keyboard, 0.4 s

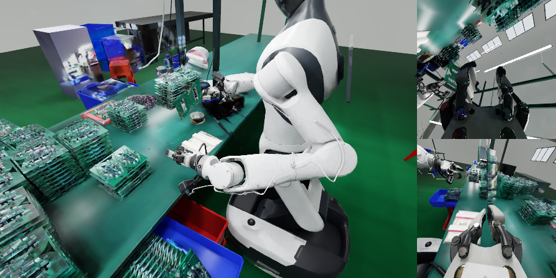R -33 481 974, -63 -4 -77, -76 -19 63, 4. L -136 505 558, -80 17 58, -57 -54 -62, 40. Camera 703, 0 62 79, 100 0 0

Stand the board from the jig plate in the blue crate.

R> a3 r7 w8 i10 q4 j10 x4 L> d24 r20 w50 k2 e14 j8
